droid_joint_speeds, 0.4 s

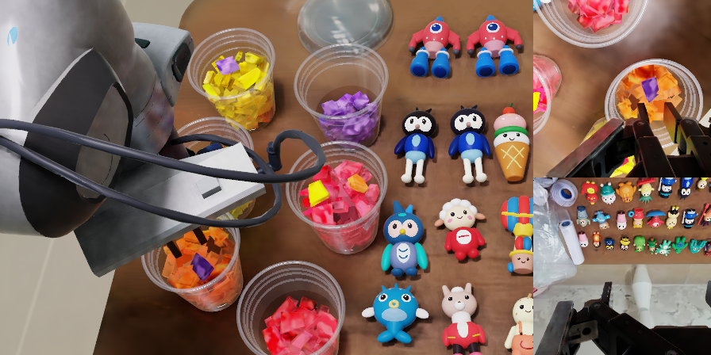R joints -2 -64 -8 -160 -5 126 -6, 346 -365 401, 48 -2 -88, 0 100 -2, 88. L joints 5 -14 -14 -165 -7 152 -38, 342 253 98, -1 0 -100, -56 83 1, 22. Camera 9 -16 754, 50 25 -83, 14 -97 -21

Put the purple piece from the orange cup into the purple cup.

[0.00, 0.00, 0.00, 0.00, 0.00, 0.00, 0.00, 0.00, 0.01, 0.05, 0.00, 0.01, 0.01, 0.03, 0.00, 0.74]
